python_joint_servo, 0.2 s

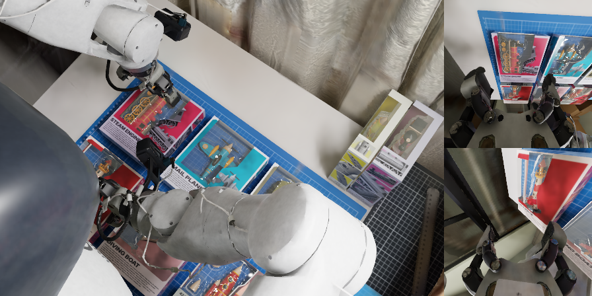R joints 20 -94 -57 -107 98 -23 -1, 204 153 125, -15 81 -56, -2 -57 -82, 105. L joints -24 -57 43 -92 -49 37 -38, 444 202 138, 9 0 -100, 0 -100 0, 105. Camera 154 -188 1092, 26 20 -94, 60 -80 0
right.servo_j([0.344, -1.643, -0.999, -1.871, 1.704, -0.398, -0.010])
right.gripper.move(0.105)
left.servo_j([-0.425, -0.997, 0.754, -1.607, -0.855, 0.640, -0.667])
left.gripper.move(0.105)

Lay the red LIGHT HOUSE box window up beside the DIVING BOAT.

right.servo_j([0.474, -1.534, -0.996, -1.944, 1.672, -0.293, 0.030])
